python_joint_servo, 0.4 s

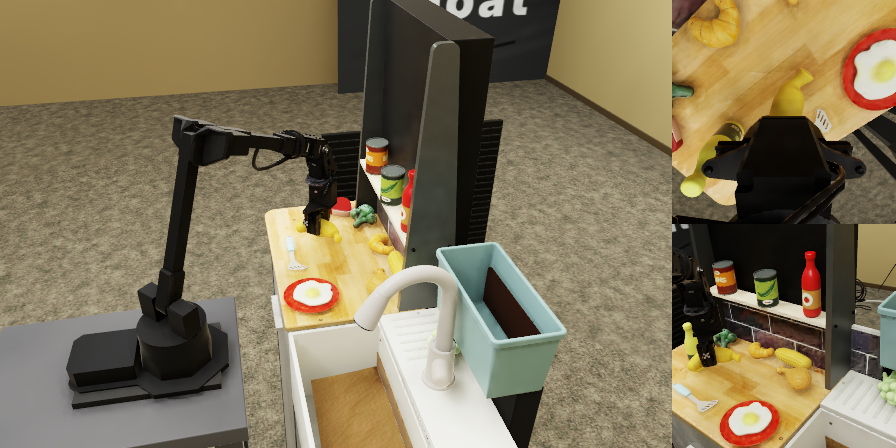R joints 44 21 3 1 66 81, 260 249 72, 0 0 -100, -59 -81 0, 31. Camera 126 -692 661, 15 84 -53, 98 -18 -1
arm.servo_j([0.760, 0.369, 0.054, 0.024, 1.160, 1.406])
arm.gripper.move(0.031)

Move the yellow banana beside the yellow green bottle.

arm.servo_j([0.885, 0.341, 0.041, 0.026, 1.207, 1.638])
arm.gripper.move(0.014)
